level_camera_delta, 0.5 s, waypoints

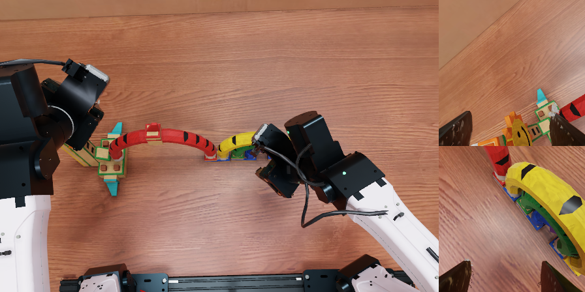R 90 746 224, -45 84 30, 60 4 80, 50. L -251 576 294, 0 69 72, 80 43 -42, 55. Camera 908, -1 94 34, 100 1 0

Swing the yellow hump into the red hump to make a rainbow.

R499477523501467484501 L434474491519468505501
